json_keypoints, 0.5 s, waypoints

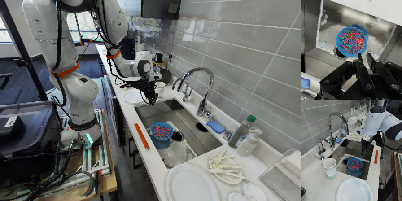R 416 63 290, 15 -19 -97, -31 92 -23, 18. Camera 110 -593 801, 34 75 -56, 93 -38 6
{"arm": {"points": [398.5, 85.6, 406.4, 422.2, 44.9, 294.3, 410.2, 80.3, 285.5]}}

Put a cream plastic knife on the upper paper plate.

{"arm": {"points": [486.6, -136.6, 406.5, 495.7, -169.1, 289.7, 493.9, -130.6, 285.3]}}
